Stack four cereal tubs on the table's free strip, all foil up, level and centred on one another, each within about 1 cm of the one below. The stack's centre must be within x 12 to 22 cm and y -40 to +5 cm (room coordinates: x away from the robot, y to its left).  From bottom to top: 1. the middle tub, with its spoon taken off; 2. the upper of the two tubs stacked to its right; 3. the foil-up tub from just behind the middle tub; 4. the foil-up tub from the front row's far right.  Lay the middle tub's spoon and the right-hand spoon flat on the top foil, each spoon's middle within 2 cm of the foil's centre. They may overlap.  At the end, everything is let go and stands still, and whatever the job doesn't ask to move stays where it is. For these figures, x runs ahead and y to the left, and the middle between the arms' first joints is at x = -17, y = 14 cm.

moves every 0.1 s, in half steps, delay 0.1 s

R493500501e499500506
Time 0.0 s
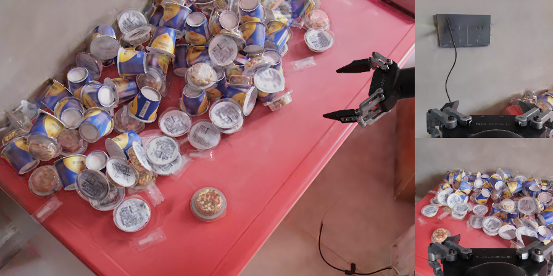C559 R548665372424558528535501594104e650636274 L395665295443528577580500560104e452674153

R474500503498496504500e500498522
R445498499494490508500e501498547
R421498501493488510500e498496571
R402500500490486511500e493492589
R385506493486484511500e488486608
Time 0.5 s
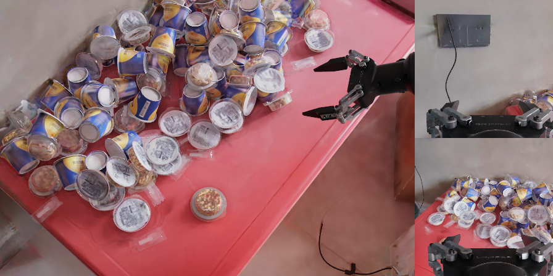C559 R536665373419555521529507595104e649635285 L395665295443528577580500560104e452674153

R374512488483482507500e479478622
R370518482482482504500e468470630
R371528475480484499500e457458635
R379540468479486492500e443448635
R388552464481486484500e429438632
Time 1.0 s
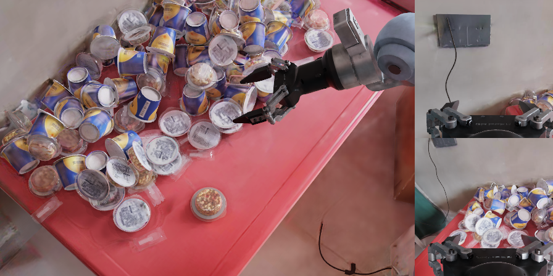C559 R503669368415553500515524596104e641627315 L395665295443528577580500560104e452674153

R404566468482490478500e417428624
R426576474486494470500e408416612
R449584486493498465500e400410595
R470588494497500462500e394406581
R497586514503506459500e393400561
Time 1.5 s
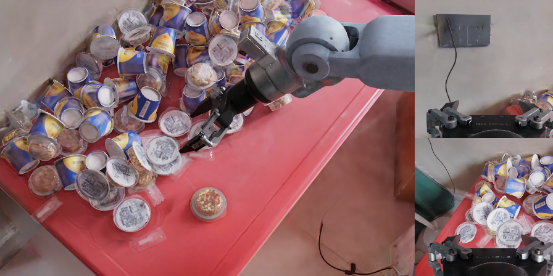C559 R483686361430571487516533593104e619607344 L395665295443528577580500560104e452674153

R514576534510508458500e394402545
R529566544512510459500e397408531
R540552554515512461500e404414517
R545536561518512464500e414422506
R544520560517510471500e428434497
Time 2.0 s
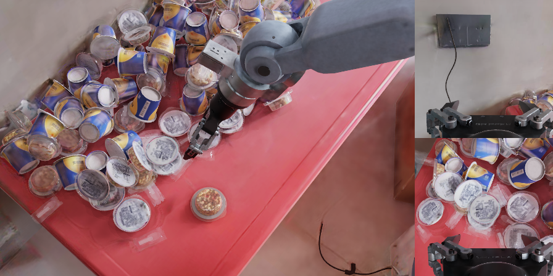C559 R488703369459591499534516593104e594584353 L395665295443528577580500560104e452674153

R539510556516508477500e441448493
R531504545513508484500e457462492
R520500528507504490500e476478495
R508500515504502496500e490492497
R504500506
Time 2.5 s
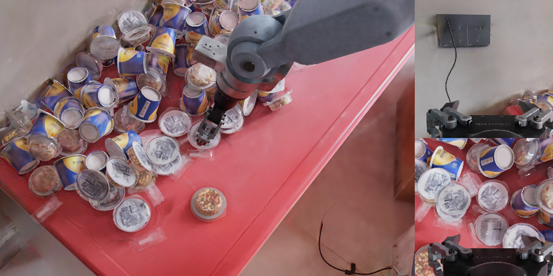C559 R496706379474596511540501591104e582574353 L395665295443528577580500560104e452674153

hold
hold
hold
R498502499500500500460
R498506499500500500460
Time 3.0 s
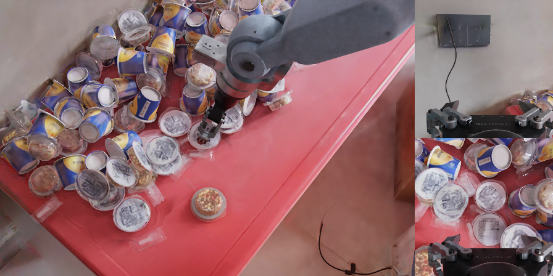C559 R496706380475596511541500591099e581573352 L395665295443528577580500560104e452674153

R498508499500500500460e463474493
R498508499500500500460e455466491
R503506504501500498466
R503508504500500500478
R500508500500500500492e471486495
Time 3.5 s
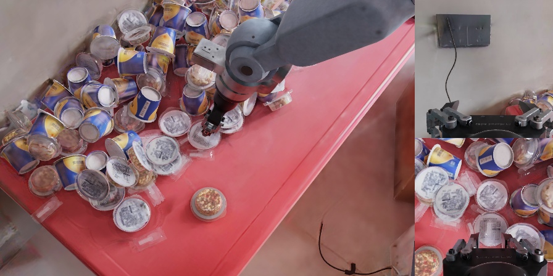C559 R496707379475596511541500591034e575569351 L395665295443528577580500560104e452674153

R501510498e465482494
R503510499
R503510499
R501512498
R500512500e474492498
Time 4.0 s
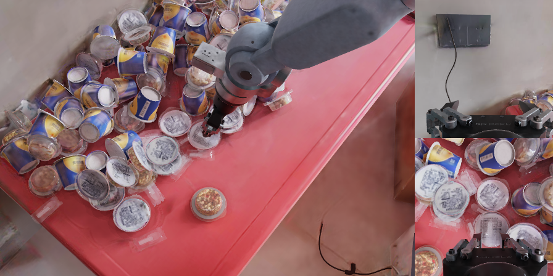C559 R496709379475596511541500591030e571568351 L395665295443528577580500560104e452674153

R498510499e470490496
R502508501
R502510501
R499512502
R496512503
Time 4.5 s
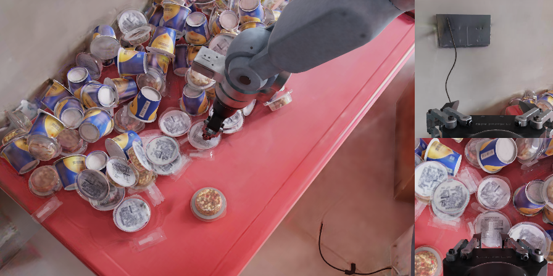C559 R496712379475596511541500591030e567567351 L395665295443528577580500560104e452674153

R496508503
R495508502e482498500
R495508502e480498499
R499510502
R500510504
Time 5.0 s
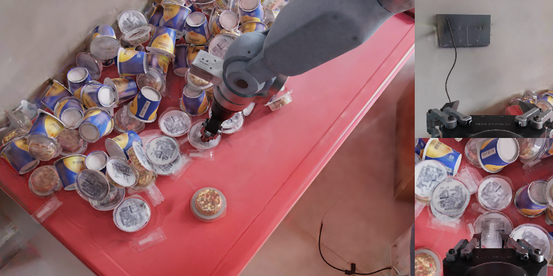C559 R495714379475596511541500591030e564568351 L395665295443528577580500560104e452674153

R499508502
R497506501
R497506501
R496506503
R496506503
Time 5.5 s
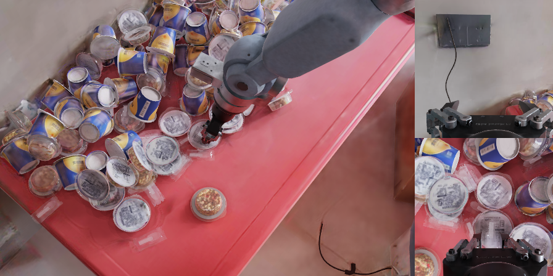C559 R495716379475596511541500591030e563569352 L395665295443528577580500560104e452674153

R497506501
R500506500
R500500500
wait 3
R500500500500500500495
R500500500500500500495
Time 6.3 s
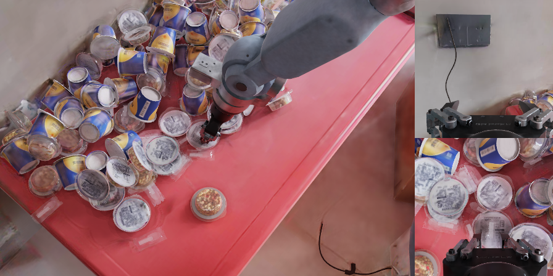C559 R494716379474596511541500591029e563569352 L395665295443528577580500560104e452674153

R500500500500500500480
R500500500500500500483
R500500500500500500489
R500500500500500500492
R500500500500500500492
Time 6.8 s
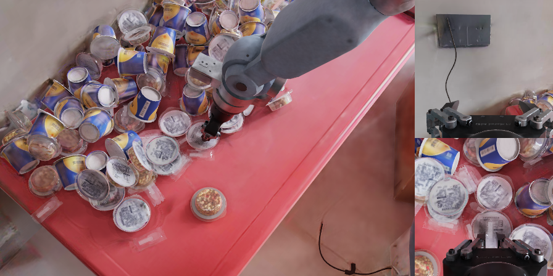C559 R494716379474596511541500591018e563569352 L395665295443528577580500560104e452674153

R500500500500500500492
R500482500
R500466500
R498444499
R503434499
R510424498
R518422496
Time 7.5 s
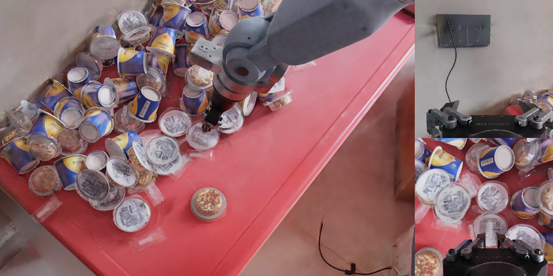C559 R495704379475596512541500591018e568562347 L395665295443528577580500560104e452674153

R525424495e525440450
R527428496e514438445
R528440498
R524452496
R513474497e500474473
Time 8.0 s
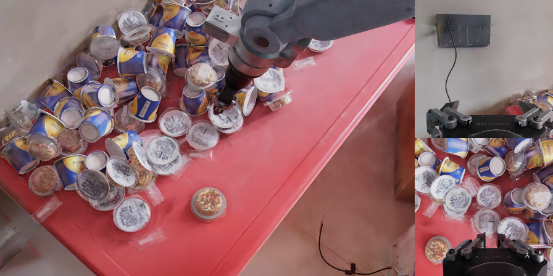C559 R501687378475596511541500591018e574550337 L395665295443528577580500560104e452674153

R503492499e488484485
hold
R504502497
hold
hold
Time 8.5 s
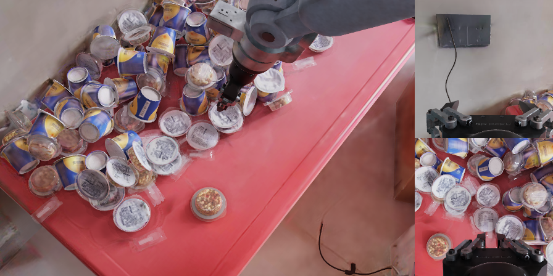C559 R502685378475596512541500591018e574548334 L395665295443528577580500560104e452674153

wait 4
R500500509e501502503
R507502535499506502490e504510511
R521504573496512503490e505520521
R544506607496518503490e508530529
R565506638497522501490e512536533
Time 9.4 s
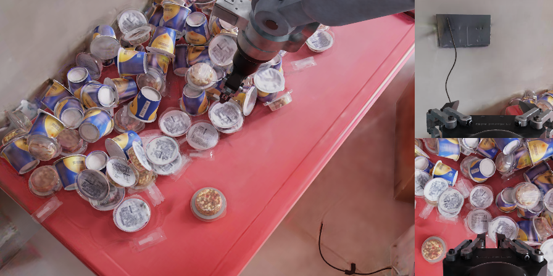C559 R505686386473596510545503589018e575550337 L395665295443528577580500560104e452674153

R591508653497526501490e514544539
R615510663498530499490e516550539
R643510661500530496490e519552539
R661506653501530494490e520554535
R673502636500530491490e522552531
